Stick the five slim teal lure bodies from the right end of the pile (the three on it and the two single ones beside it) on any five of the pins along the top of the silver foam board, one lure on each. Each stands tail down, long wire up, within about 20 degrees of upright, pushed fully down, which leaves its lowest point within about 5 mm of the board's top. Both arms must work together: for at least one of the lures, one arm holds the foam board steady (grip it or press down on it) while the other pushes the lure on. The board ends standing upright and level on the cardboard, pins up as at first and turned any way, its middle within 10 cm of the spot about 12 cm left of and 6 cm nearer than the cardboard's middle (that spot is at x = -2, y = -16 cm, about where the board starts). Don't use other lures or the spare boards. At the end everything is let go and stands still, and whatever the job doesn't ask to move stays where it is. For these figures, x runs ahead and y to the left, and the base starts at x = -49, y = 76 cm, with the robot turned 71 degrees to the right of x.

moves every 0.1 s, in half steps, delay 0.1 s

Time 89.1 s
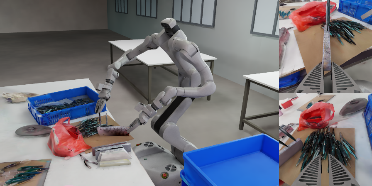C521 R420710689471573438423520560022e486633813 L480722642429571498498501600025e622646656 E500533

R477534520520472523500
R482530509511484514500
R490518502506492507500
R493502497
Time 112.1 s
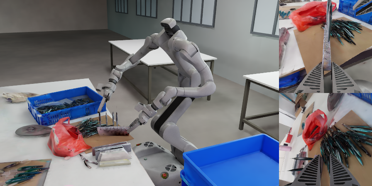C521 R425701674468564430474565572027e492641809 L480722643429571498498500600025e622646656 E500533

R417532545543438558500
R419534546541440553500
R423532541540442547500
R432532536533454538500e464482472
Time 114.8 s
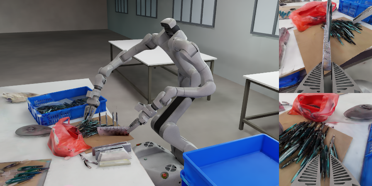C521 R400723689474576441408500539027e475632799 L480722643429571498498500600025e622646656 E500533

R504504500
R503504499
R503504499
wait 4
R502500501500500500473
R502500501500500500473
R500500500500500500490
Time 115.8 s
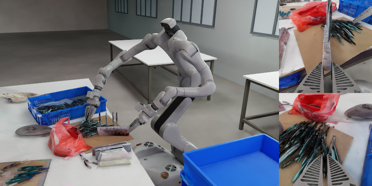C521 R401724689475577441408500539010e475632799 L480722643429571498498500600025e622646656 E500533

R498500499500500500490
R509474491497506496490
R520448481494510493490
R540438472484524482490
R551444471476538471490
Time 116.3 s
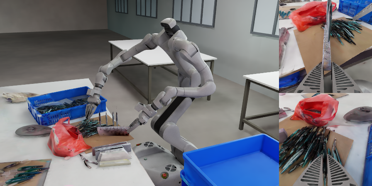C521 R403716685474575439411506545010e476632800 L480722643429571498498500600025e622646656 E500533

R573456472470552457490
R584462471463560447490
R589466467459564441490
R591470466461566437490e593566509
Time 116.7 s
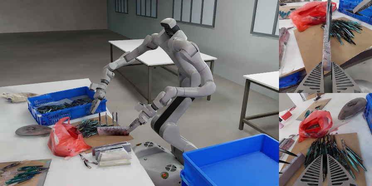C521 R414703678470567432441543568010e485638805 L480722643429571498498500600025e622646656 E500533

R591472461460564435490e604572491
R603480456457562431490
R597480458459562428490
R593476458460562426490
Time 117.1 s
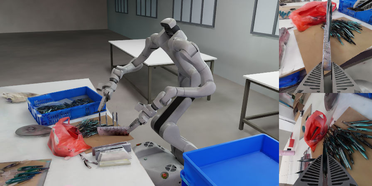C521 R430696671467561428501576565010e504650803 L480722643429571498498500600025e622646656 E500533

R588478455462562427490
R588478453462562427490
R589482452463562425490
R588484453465562424490e614512404
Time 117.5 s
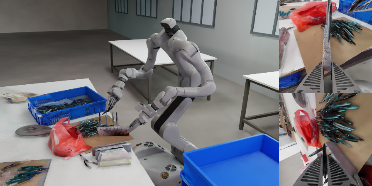C521 R446692663465560428562572530010e527659790 L480722643429571498498500600025e622646656 E500533

R583488455465562424490e605496399
R575490458467564425490
R571498458473558430490
R564500457477552436490
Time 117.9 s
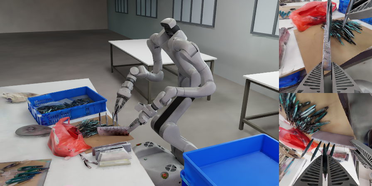C521 R462691654466562429593532483010e549658770 L480722643429571498498500600025e622646656 E500533

R541508460484540455490
R529512463487528467490
R513516464493512481490e508484464
R497520470497504492490e485498480
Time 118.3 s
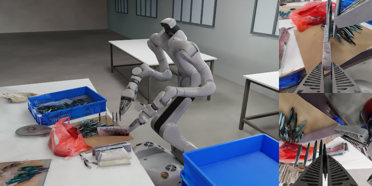C521 R469693647467564431591502458010e562650754 L480722642429571498498500600025e622646656 E500533

R488510483
R495500491
R498496495
R498496495
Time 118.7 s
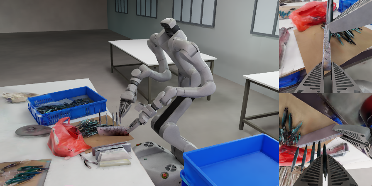C521 R469695645467565431590500457010e561650752 L480722642429571498498500600025e622646656 E500533

R498498495
R498498495
R497498496
hold
hold
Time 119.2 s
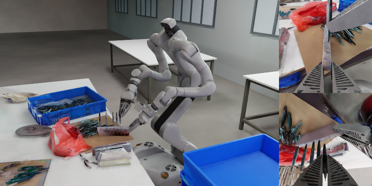C521 R468695644467564431590500457010e561650752 L480722642429571498498500600025e622646656 E500533

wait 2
R500502500
R501506503
R503510504
R505512503
R506514501e495508511
R506514501e492508512
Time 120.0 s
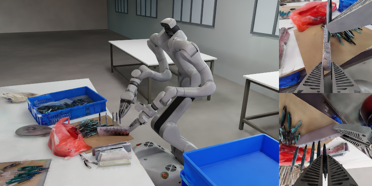C521 R469696644467564430590500457010e561650752 L480722642429571498498500600025e622646656 E500533

R500514504
R496510503
R497510501
R503510499
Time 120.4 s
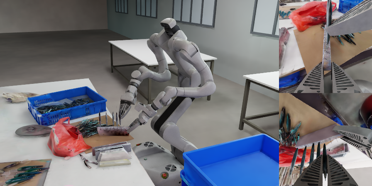C521 R468698644467564431590500457010e560651753 L480722642429571498498500600025e622646656 E500533

R501514498
R500520500e490508511
R501522503e491510514
R501526507
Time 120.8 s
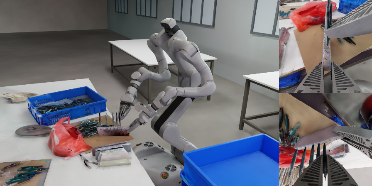C521 R468700643467564430590500457010e560652754 L480722642429571498498500600025e622646656 E500533

R502518505
R503518508
R500500500500500500490
hold
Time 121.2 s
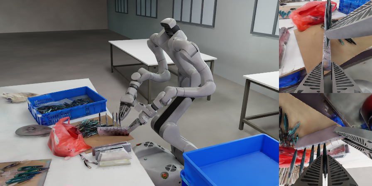C521 R468700643467563430591500457010e559652755 L480722642429571498498501600025e622646656 E500533

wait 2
R499502502500500500514 L500498500500500500525
R499502502500500500510 L500498500500500500525
R501502503500500500509 L500500500500500500517
hold
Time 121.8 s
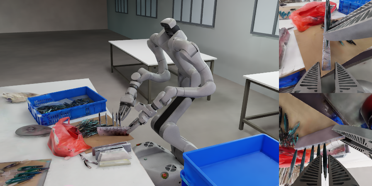C521 R468700643467563429590500457019e559652755 L480721642429571498498501600047e622646656 E500533

R508488515e495508520 L515494501
R513474528e499510530 L530488501
R520468543 L537486502
R524466547 L535484501
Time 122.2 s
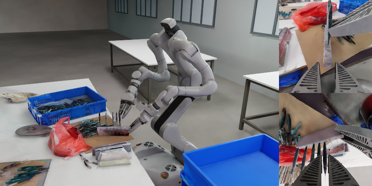C521 R469697646467562429590500457019e559653759 L484720642429571498498501600049e625644657 E500533

R523466551 L529482498
R524464551 L527480495
R522468543e523494517 L521478492
R520474538e526490510 L520478490
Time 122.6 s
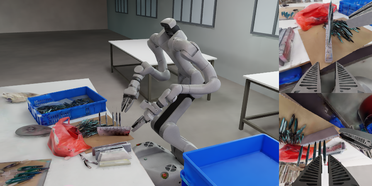C521 R473689655466562429591501458019e561654765 L490716640429571498498501600049e630641658 E500533

R516486518 L512488494
R507498508 L506500501
R503502504
R503502504
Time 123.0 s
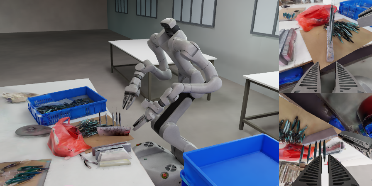C521 R475686658467562429591500458019e564653766 L491714639429571498498501600049e632639658 E500533

R501502503
hold
hold
hold
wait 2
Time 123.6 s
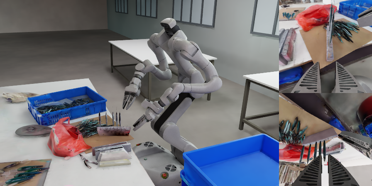C521 R475686659467563429591500458019e564653766 L492714639429571498498501600049e632639658 E500533

hold
hold
hold
hold
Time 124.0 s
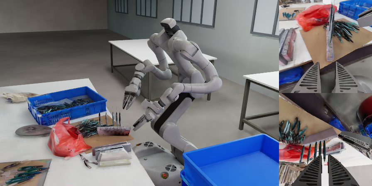C521 R475686659467563429591500458019e564653766 L492714639429571498498501600049e632639658 E500533

hold
hold
hold
hold
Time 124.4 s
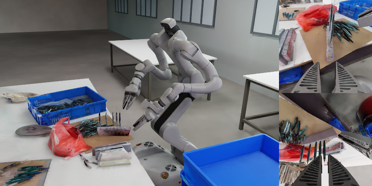C521 R475686659467563429591500458019e564653766 L492714639429571498498501600049e632639658 E500533

hold
hold
hold
hold
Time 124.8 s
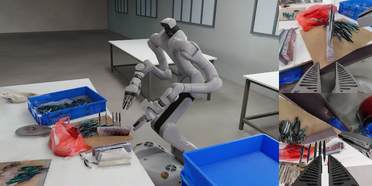C521 R475686659467563429591500458019e564653766 L492714639429571498498501600049e632639658 E500533

done
